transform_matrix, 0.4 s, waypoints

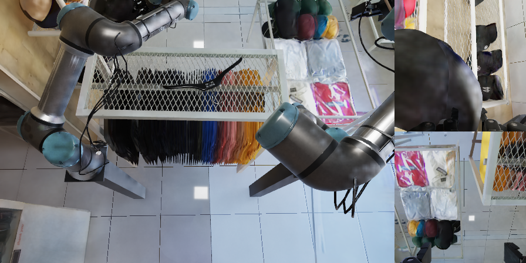R 373 -551 692, 47 -1 -88, 2 100 0, 87. L 782 308 328, 16 77 -62, -3 -62 -78, 25. Camera -259 17 1338, 35 -1 -94, -2 -100 0
right matrix: -0.885 0.024 0.466 0.373 0.023 1.000 -0.008 -0.551 -0.466 0.004 -0.885 0.692; gripper: 0.087
left matrix: 0.987 -0.033 0.157 0.782 -0.143 -0.623 0.769 0.308 0.072 -0.782 -0.619 0.328; gripper: 0.025

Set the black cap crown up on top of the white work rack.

right gripper: 0.088
left matrix: 0.976 -0.063 0.210 0.606 -0.203 -0.618 0.759 0.292 0.082 -0.784 -0.616 0.370; gripper: 0.000
